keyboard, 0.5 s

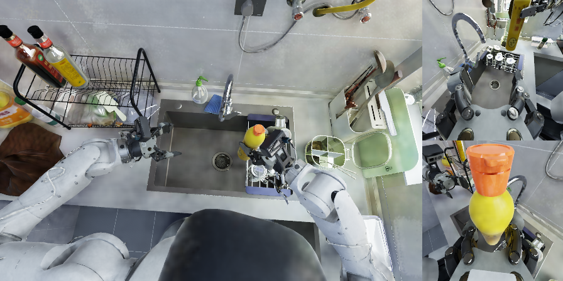R 111 602 212, -70 21 68, 70 0 71, 55. L -115 665 226, 95 15 29, 29 -1 -96, 87. Camera 931, 0 95 32, 100 0 0

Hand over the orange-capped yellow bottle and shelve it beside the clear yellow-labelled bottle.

R> a26 r6 w4 q2 x40 L> d30 r3 s6 e5
